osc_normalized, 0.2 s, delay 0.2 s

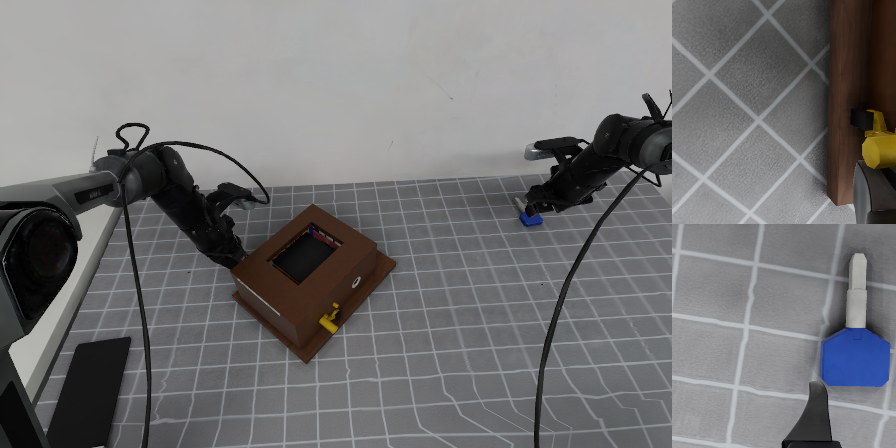R 515 -355 55, 28 6 -96, 20 -98 0, 53. L 389 224 63, -7 -31 -95, -66 -70 28, 0. Camera 11 38 597, 66 2 -75, 0 -100 -3

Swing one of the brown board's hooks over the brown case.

[0.000, 0.000, 0.000, 0.000, 0.000, 0.000, -0.07, -0.032, 0.079, 0.104, 0.018, 0.018, -0.014, 1.00]
